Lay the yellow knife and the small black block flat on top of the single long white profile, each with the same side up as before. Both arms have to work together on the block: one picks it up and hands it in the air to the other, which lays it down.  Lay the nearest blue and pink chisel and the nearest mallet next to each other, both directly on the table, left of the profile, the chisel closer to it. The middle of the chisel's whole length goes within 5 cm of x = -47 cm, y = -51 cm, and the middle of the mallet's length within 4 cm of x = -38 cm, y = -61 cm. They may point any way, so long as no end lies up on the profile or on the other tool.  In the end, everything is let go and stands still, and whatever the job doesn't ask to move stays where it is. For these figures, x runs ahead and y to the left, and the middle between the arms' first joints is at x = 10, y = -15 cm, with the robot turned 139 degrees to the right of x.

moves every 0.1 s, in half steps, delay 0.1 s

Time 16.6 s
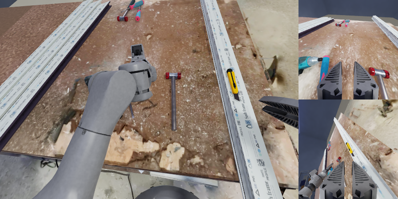C557 R573599304465557574547579462030e571578177 L480620367495569572600500507050e442560234

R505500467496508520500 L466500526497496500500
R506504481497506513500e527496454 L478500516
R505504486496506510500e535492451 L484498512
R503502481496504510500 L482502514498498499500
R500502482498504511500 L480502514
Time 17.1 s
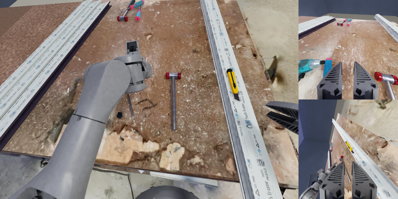C557 R574598298461553575535584459030e577577167 L475621371494570571600500509050e441556238

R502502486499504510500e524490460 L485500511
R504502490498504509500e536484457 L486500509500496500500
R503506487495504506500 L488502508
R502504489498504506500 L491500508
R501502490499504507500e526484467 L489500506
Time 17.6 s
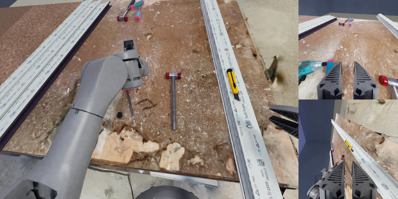C557 R574597295459551576528586457030e581576160 L472621374492570571599500510050e440554240

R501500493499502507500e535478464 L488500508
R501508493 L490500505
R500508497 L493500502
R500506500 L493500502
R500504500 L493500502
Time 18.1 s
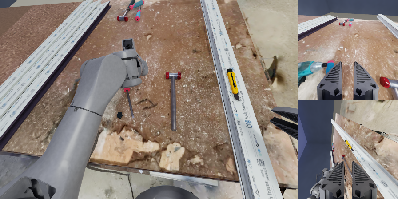C557 R574597294458550576525587457030e585573155 L472621375493570571599500510050e440553240

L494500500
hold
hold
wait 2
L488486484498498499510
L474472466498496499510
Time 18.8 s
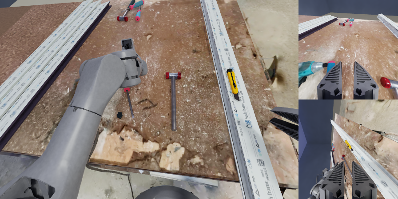C557 R574597294458550576524587456030e585573155 L470620374492570571599500511052e439554240

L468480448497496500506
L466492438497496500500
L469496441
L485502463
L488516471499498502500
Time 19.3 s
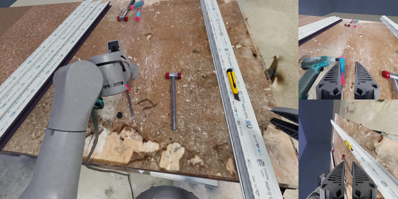C557 R574597294458550576524587456030e585573155 L462614364490571570599500515059e437563231

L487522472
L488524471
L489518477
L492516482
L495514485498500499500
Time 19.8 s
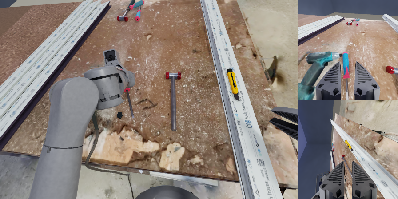C557 R574597294458550576524587456030e585573155 L458618359488570570599501516059e435567225

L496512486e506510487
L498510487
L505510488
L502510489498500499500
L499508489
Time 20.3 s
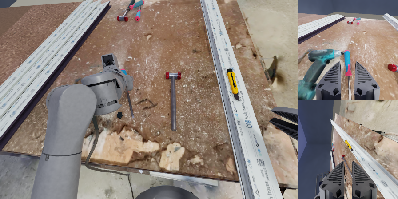C557 R574597294458550576524587456030e585573155 L456620356488571570599500517059e435569222

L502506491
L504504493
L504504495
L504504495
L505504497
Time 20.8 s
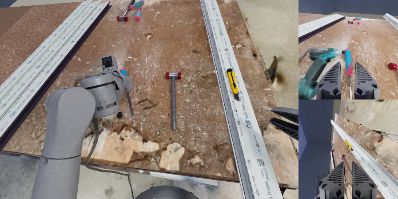C557 R574597294458550576524587456030e585573155 L456621355488571570599500517059e435569221

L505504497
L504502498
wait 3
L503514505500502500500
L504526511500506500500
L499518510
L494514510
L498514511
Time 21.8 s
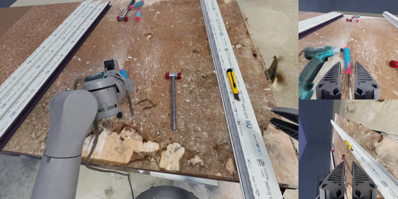C557 R574597294458550576524587456030e585573155 L457625355490572569599499515059e433569222

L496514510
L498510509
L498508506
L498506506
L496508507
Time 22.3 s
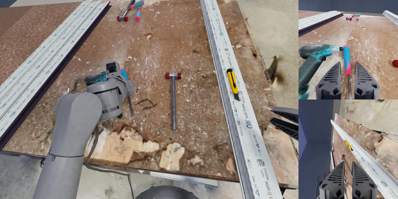C557 R574597294458550576524587456030e585573155 L457629357490572569599499515059e433569222

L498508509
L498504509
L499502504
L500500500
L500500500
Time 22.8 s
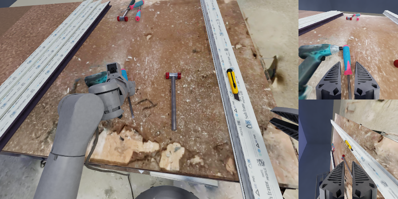C557 R574597294458550576524587456030e585573155 L457630357490571569599499515059e433569222

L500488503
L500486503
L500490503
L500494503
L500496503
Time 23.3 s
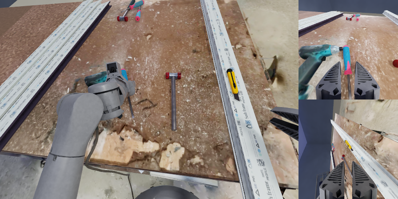C557 R574597294458550576524587456030e585573155 L457629357490571569599500515059e433569222

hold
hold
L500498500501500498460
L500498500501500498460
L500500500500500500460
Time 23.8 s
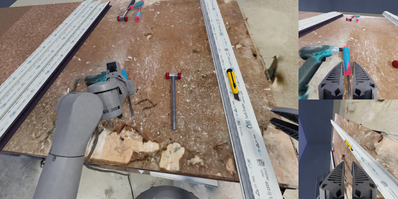C557 R574597294458550576524587456030e585573155 L457628357490571570599499514032e433569222

L497502500500500500477
L498502499498500499477
L498502499500500500477
hold
hold
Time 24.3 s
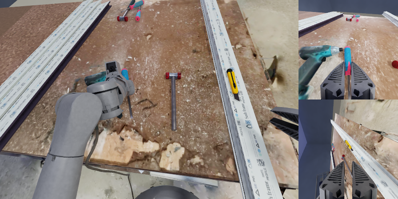C557 R574597294458550576524587456030e585573155 L457628357490571570599499515023e433569222

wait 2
L500474500
L500448500
L527424500500502500490
L555416498501506498490
L576444495501510496490
L576476492500510497490
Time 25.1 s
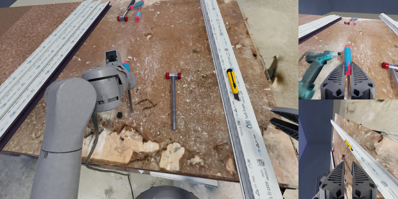C557 R574597294458550576524587456030e585573155 L461617356491571570599500513023e436568224

L580492491500510500490
L552494495500506500490
L549496495501506498490
L561494495501508498490
L577496491500510500490
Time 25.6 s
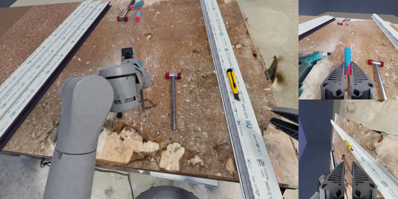C557 R574597294458550576524587456030e585573155 L478614354497571570600499505023e442567225

L549496495
L548492497501504498490
L561492495501506498490
L579494492501510498490
L548494497
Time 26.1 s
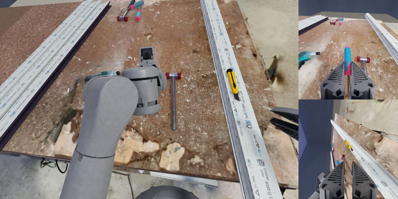C557 R574597294458550576524587456030e585573155 L493614351502572570600499498023e447566226

L549494495500506500490
L563492495500508500490
L579490492501510498490
L549492498
L551494497501506498490e507486514
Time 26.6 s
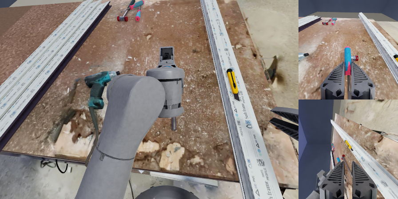C557 R574597294458550576524587456030e585573155 L507614349507572569600499492023e452563227

L563492495502508501490e511482518
L571492496502508501490
L547492498
L551490497501506498490
L563492495501508498490
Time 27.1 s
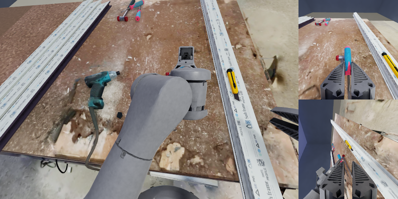C557 R574597294458550576524587456030e585573155 L521614347510572569599500486023e456560230

L579492492501510498490
L551492497
L551498497501506498490
L562510496500506500490e517472520
L568512493500508500490e519466524
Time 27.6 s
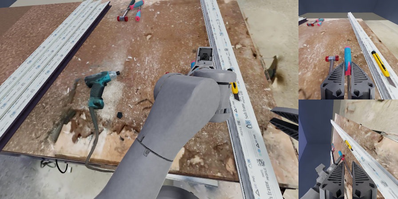C557 R574597294458550576524587456030e585573155 L533614346514571568598499480023e460557232

L538500502
L520512502
L516526500
L513528501
L510520501
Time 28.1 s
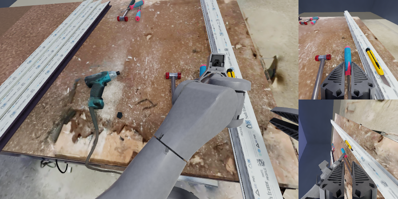C557 R574597294458550576524587456030e585573155 L543621344517572568597499477023e463552235

L510514501e495490512
L509512502e494488513
L495508512
L499506507
L504506501
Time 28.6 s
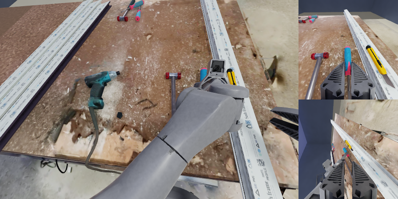C557 R574597294458550576524587456030e585573155 L544625344517572568597499477023e463550237

L507504501
L507504501
L507502501e495490512
L506498502e494490510
L492494512
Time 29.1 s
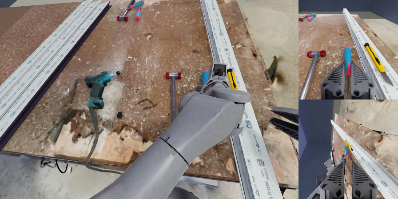C557 R574597294458550576524587456030e585573155 L546628343518572567597499476023e464549238

L496494507
L498494506
L498494506
L499496504
L500498503
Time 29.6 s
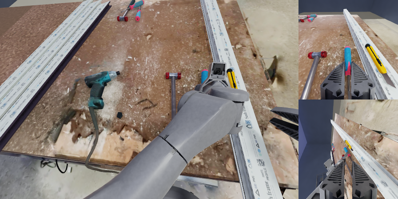C557 R574597294458550576524587456030e585573155 L546627344517572568597499476023e463548238

L499498502
hold
hold
hold
hold
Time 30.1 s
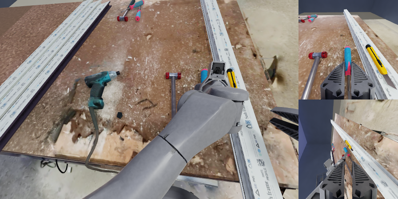C557 R574597294458550576524587456030e585573155 L545627344517571568597499477023e463548238

L501504498
L501506498
L500508500
L503506500
L503504500
L504504498
L503504497
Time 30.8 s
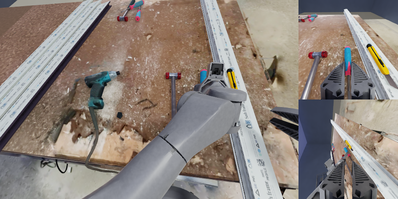C557 R574597294458550576524587456030e585573155 L545628345517571568597499477023e463548238

L500500500
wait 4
L501502498500500500526
L501502498500500500526
L501502498500500500523
hold
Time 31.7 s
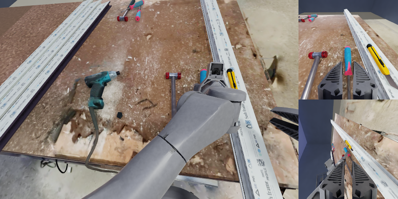C557 R574597294458550576524587456030e585573155 L545628345517571568597499477046e463548238

hold
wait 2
L498474493
L496448486
L477436480497510503500
L460436473496520507500
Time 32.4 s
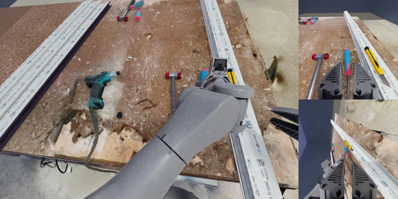C557 R574597294458550576524587456030e585573155 L545621343518571568597499475047e460550238

L439464481497528513500
L433494486497532516500
L426504490497532519500
L429502493497534519500
L427500495495534517500
